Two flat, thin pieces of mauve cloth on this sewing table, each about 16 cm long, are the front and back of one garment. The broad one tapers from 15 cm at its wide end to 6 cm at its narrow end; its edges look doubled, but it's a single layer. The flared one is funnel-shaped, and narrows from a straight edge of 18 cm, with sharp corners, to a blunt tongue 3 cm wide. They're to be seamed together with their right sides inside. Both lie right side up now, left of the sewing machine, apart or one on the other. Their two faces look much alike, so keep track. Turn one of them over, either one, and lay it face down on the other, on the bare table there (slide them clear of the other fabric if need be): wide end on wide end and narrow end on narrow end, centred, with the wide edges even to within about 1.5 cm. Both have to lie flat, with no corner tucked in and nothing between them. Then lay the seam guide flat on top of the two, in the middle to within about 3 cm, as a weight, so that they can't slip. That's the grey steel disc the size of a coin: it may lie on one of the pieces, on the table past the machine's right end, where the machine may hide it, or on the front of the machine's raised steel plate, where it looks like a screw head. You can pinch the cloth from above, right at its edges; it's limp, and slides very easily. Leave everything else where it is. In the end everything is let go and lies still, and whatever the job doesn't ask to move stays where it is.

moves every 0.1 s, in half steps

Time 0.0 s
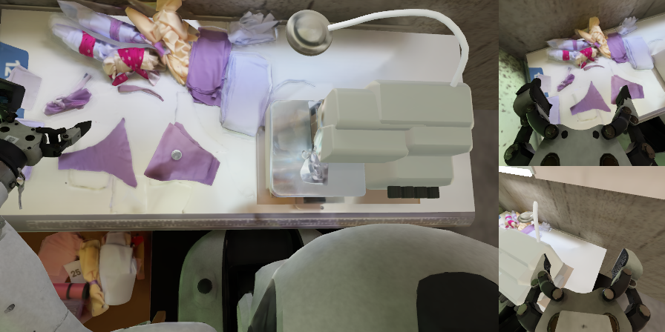C580 R653630311455528585588501547121e640652203 L434657295524557579595501470121e462643184

L514512498496512510489
L529526495491526517489
L536532494489532518481e452466482
L534534493488530520487e447460479
L536538490486530522482
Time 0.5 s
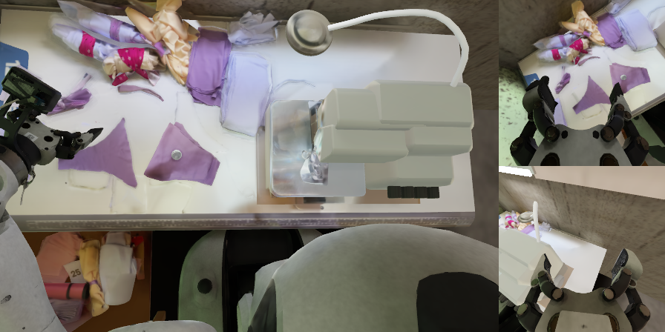C580 R653630311455528585588501547121e640652203 L441663294532566568585512449098e454637182

L538536490486532520488
L536532494488532520482e439446492
L534534492488532520487e434438495
L535538488486532520482
L535536488486532520488
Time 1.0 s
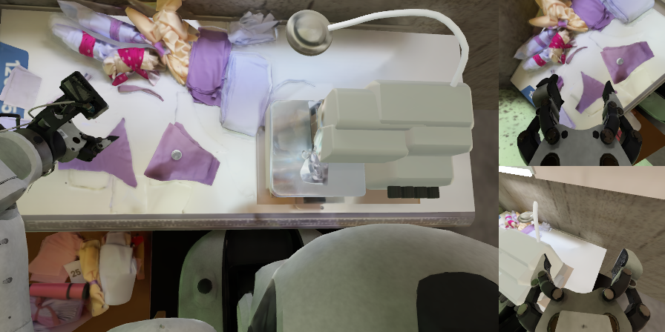C580 R653630311455528585588501547121e640652203 L450671292535578551565519426072e441626183

L534534492488532520482e450450522
L534534492488532522487
L534534490488532522481
L534530492490532521487e459454540
L534532493490532521484e458450548
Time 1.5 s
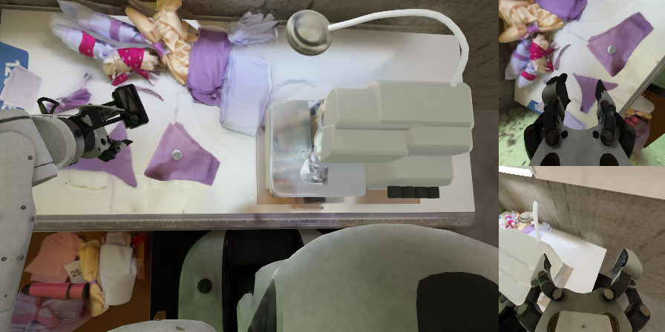C580 R653630311455528585588501547121e640652203 L458679290531589534538521410045e431616191

L532534491488532520490
L538538490488532520494
L540542491488532520500e486490557
L544544491488532520500e487486563
L538544492490532521500
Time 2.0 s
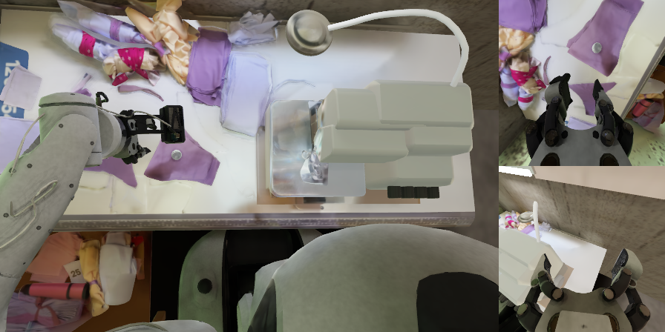C580 R653630311455528585588501547121e640652203 L468690287522596517508516402038e427612205

L538544492490532521500
L538544490490530521500
L523524496494518511500
L521520497494516509500e501492543
L519526497494520513500e504492549
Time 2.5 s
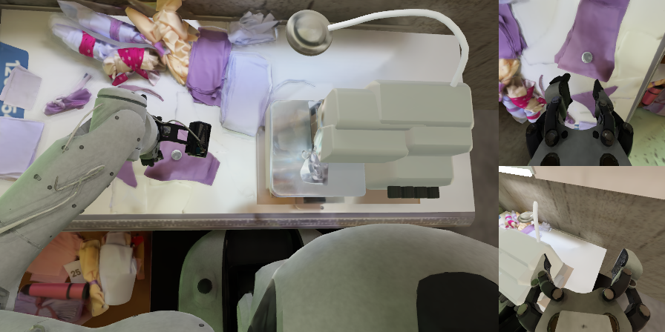C580 R653630311455528585588501547121e640652203 L474699285511599507486508401038e427612218

L523528494494520513500
L512514498497512508500
L511512498497510506500
L511514498497510506500
L512514498497510506500
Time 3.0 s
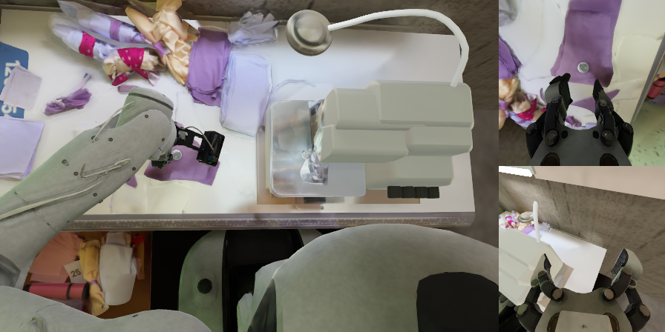C580 R653630311455528585588501547121e640652203 L478703284505600502475503403038e429612226

L508510499499508506500
L506510499499506506500
L507510497497506504500e504490525
L509510497497506504500e504486527
L506508499499508506500
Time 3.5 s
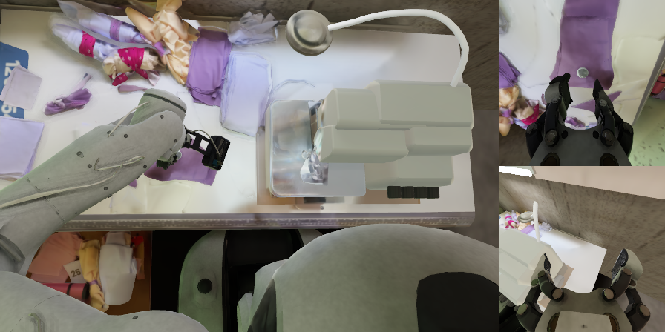C580 R653630311455528585588501547121e640652203 L480705283501600501469501405038e430611231

L504504499
hold
Le498490510
Le498490510
hold
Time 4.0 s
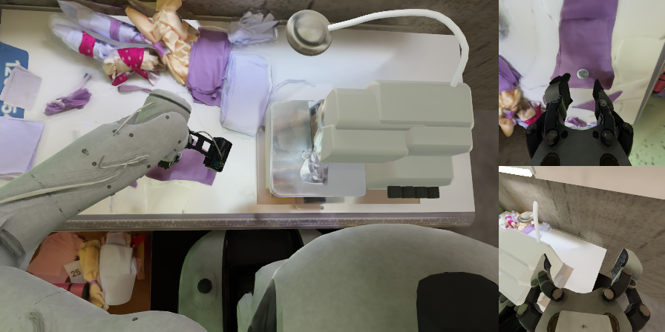C580 R653630311455528585588501547121e640652203 L480706283499600501467500406038e431610232

hold
hold
L500506500
L502510500
L502512500
L502512498e501484518
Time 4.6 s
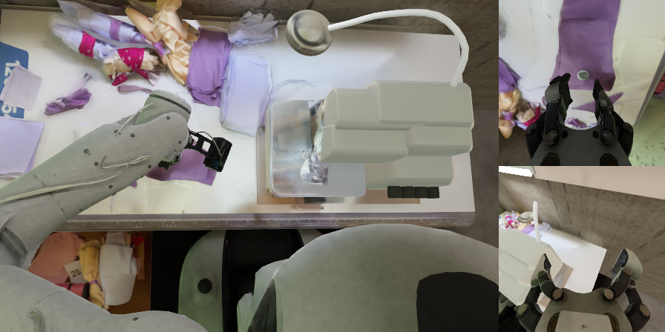C580 R653630311455528585588501547121e640652203 L481707283500600501468501405038e431610233

L500514498e500480522
L498508502
L500510502
L502512500
L500512498e503488517
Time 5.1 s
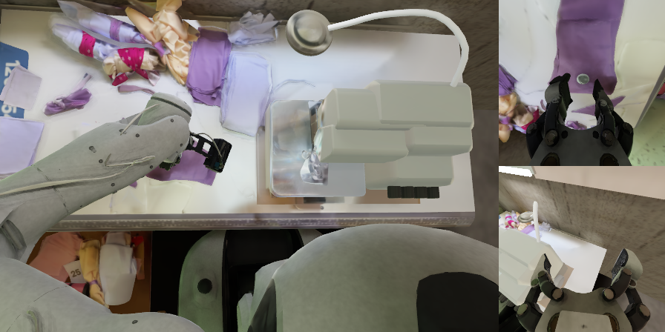C580 R653630311455528585588501547121e640652203 L481710283500600501468501405038e431608236

L500510498e503484519
L498504502
L500504502
L502506500
L502506500e503488517
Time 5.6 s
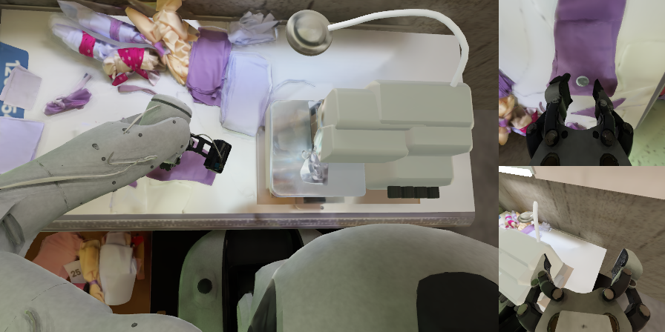C580 R653630311455528585588501547121e640652203 L481711283500600501468500405038e432607238

L500506500e503484519
L498504502
L500504502
L502506500
L500506500
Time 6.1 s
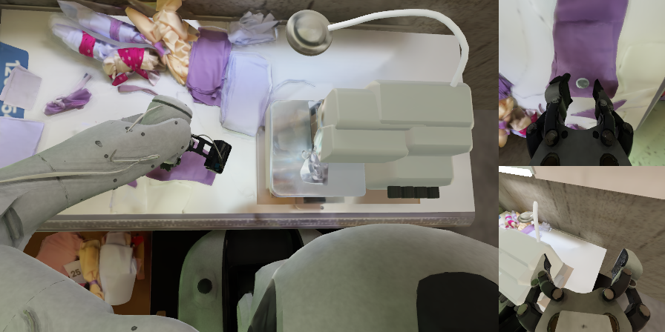C580 R653630311455528585588501547121e640652203 L481712283500600501467500405038e432605240

L500506500e504488515
L500500500
L500500500
hold
hold
